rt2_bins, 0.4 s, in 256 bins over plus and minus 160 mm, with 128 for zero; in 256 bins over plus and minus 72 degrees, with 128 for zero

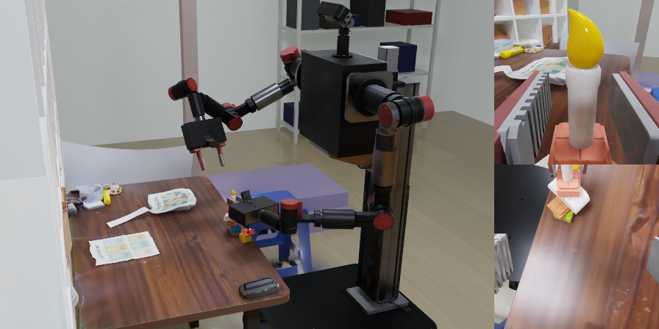R 416 -127 218, -12 48 -87, 97 25 1, 70. L 376 -14 124, 26 -97 -4, -97 -26 1, 29. Camera 946 1676 904, -32 -88 -34, -94 34 0

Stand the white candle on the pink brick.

0 128 128 128 128 128 128 2 127 153 169 127 127 128 1
